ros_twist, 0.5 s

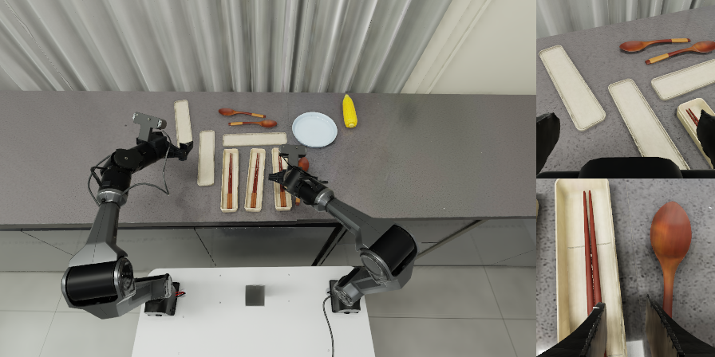R 324 -118 58, 56 -4 -83, -7 -100 0, 23. L 385 232 169, 78 -31 -54, -37 -93 1, 97. Camera -134 -23 826, 51 -2 -86, -1 -100 2

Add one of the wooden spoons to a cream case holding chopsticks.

right_twist: {linear: {x: 0.017, y: -0.041, z: -0.016}, angular: {x: -0.01, y: -0.03, z: -0.15}}
right_gripper: {position: 0.027}
left_twist: {linear: {x: 0.000, y: 0.000, z: 0.000}, angular: {x: 0.00, y: 0.00, z: 0.00}}
left_gripper: {position: 0.097}
